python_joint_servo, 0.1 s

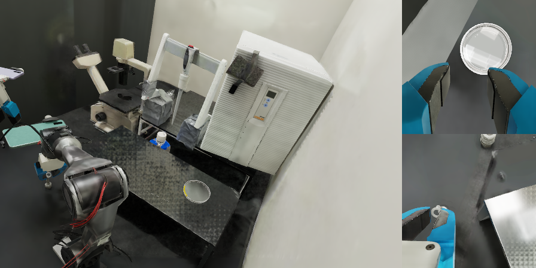R joints 67 70 -47 -1 35 136, 149 41 84, 22 46 -86, 91 -42 0, 16. L joints 22 67 -64 3 69 132, 250 382 97, 27 13 -95, 39 -92 -1, 45. Camera -242 -525 782, 82 19 -54, 38 -88 27
right.servo_j([1.173, 1.218, -0.826, -0.020, 0.613, 2.369])
right.gripper.move(0.016)
left.servo_j([0.393, 1.172, -1.110, 0.057, 1.207, 2.312])
left.gripper.move(0.045)

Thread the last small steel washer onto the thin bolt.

right.servo_j([1.183, 1.251, -0.835, -0.030, 0.599, 2.387])
right.gripper.move(0.002)
left.gripper.move(0.044)
